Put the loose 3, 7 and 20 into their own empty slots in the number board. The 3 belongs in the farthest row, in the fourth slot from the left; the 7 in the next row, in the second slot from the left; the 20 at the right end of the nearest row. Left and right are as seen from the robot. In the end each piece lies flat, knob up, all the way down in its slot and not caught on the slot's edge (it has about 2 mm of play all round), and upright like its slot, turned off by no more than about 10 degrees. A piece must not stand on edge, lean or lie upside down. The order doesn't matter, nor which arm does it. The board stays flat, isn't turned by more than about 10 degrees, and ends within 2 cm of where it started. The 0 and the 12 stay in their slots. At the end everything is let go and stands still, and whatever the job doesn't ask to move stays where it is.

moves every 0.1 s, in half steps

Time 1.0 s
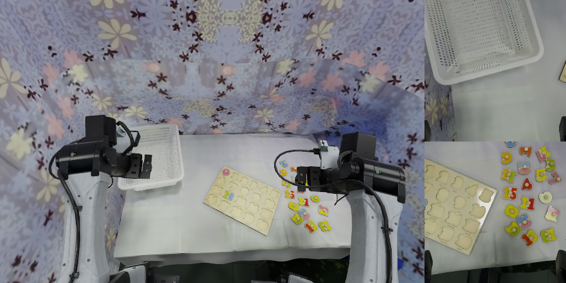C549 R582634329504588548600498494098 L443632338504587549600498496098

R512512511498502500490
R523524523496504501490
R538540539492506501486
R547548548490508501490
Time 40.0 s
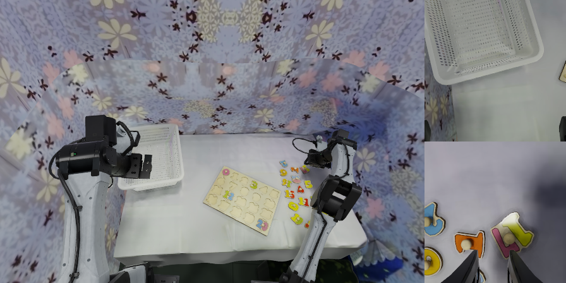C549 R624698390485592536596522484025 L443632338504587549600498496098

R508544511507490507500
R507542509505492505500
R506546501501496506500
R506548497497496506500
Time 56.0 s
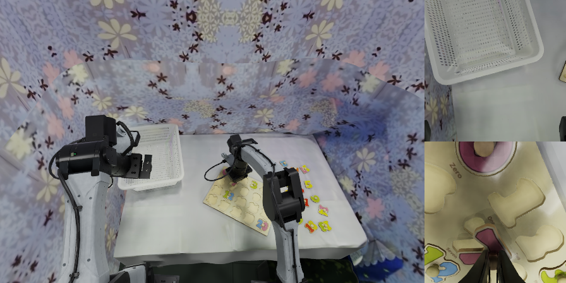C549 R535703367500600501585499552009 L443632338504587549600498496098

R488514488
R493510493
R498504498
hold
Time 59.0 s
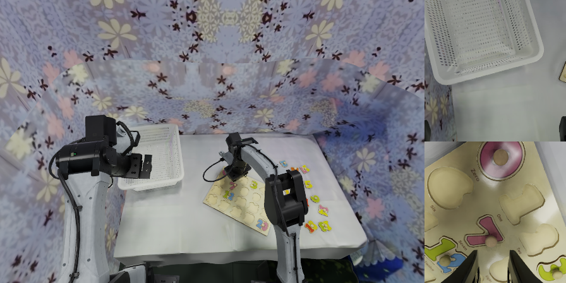C549 R533695367497600509582497557025 L443632338504587549600498496098

R514352458532500510500
R522378438525500509500
R523398432523502507500
R517434451515502504500
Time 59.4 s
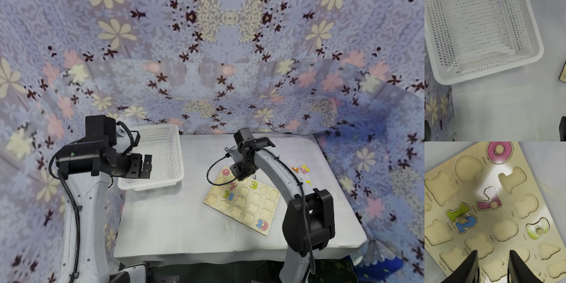C549 R535676359493597522582493556025 L443632338504587549600498496098

R509462475510502503500
R506486487
R506492487
R505488491
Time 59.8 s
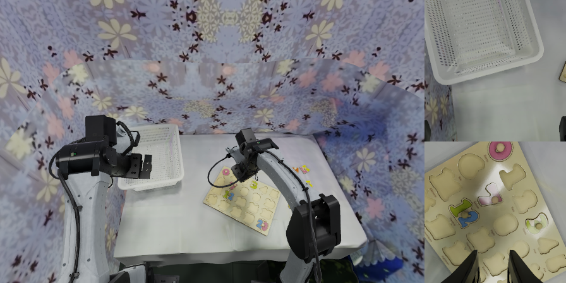C549 R536675357493597523582493556025 L443632338504587549600498496098

R505486493
R503484495506502501500
R504486497
R502492500
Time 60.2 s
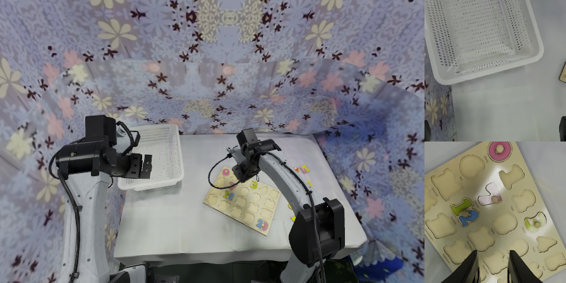C549 R536673356492596525582492556025 L443632338504587549600498496098

hold
hold
hold
hold
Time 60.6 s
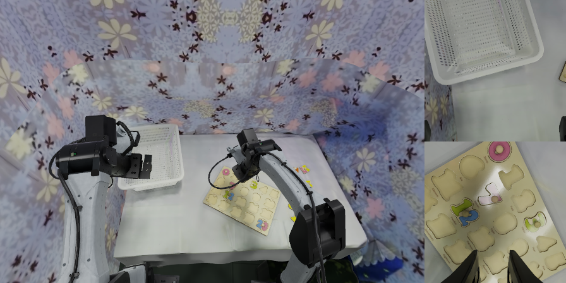C549 R536673356492596525583492556025 L443632338504587549600498496098

hold
hold
hold
hold
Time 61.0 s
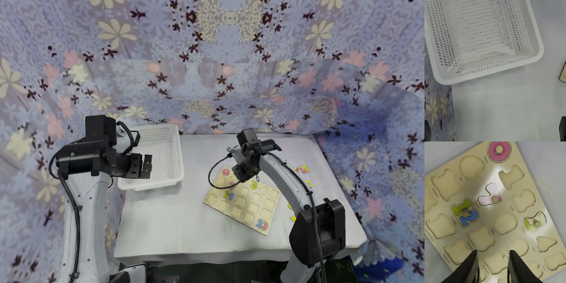C549 R536673356492596525583492556025 L443632338504587549600498496098

hold
hold
hold
hold
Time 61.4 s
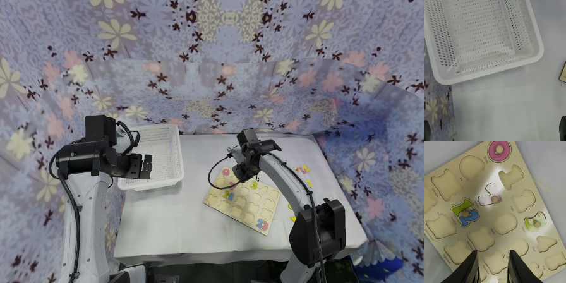C549 R536673356492596525583492556025 L443632338504587549600498496098

done
